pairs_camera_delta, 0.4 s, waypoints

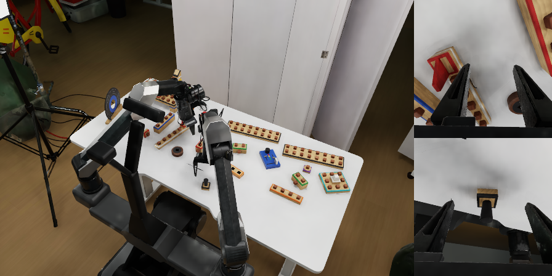R 4 142 1283, -7 88 47, 99 13 -10, 89. L -76 -44 1469, 17 66 73, 46 60 -65, 56. Camera 1042, 0 -72 -69

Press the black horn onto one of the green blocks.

R: position x=+95 y=-110 z=+75 rotation rx=+27.4 ry=+0.9 rz=-3.0 grip=+1 | L: position x=+0 y=+0 z=+0 grip=+1
